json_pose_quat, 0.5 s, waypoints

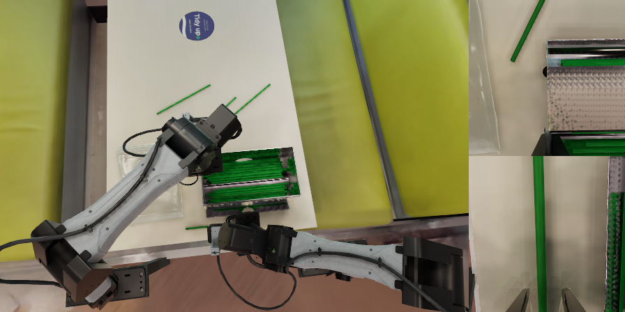R 116 -44 28, 30 28 -91, 95 -1 31, 17. L 268 35 151, 13 0 -99, 0 -100 0, 2. Camera 89 4 833, 27 -8 -96, -11 -99 5
{"right": {"position": [0.116, -0.044, 0.028], "rotation": [0.009, 0.680, 0.703, 0.209], "gripper": 0.017}, "left": {"position": [0.268, 0.035, 0.151], "rotation": [0.000, -0.998, 0.002, -0.064], "gripper": 0.002}}

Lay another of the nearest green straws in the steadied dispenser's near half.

{"right": {"position": [0.124, -0.047, 0.008], "rotation": [0.022, 0.682, 0.704, 0.198]}, "left": {"gripper": 0.000}}
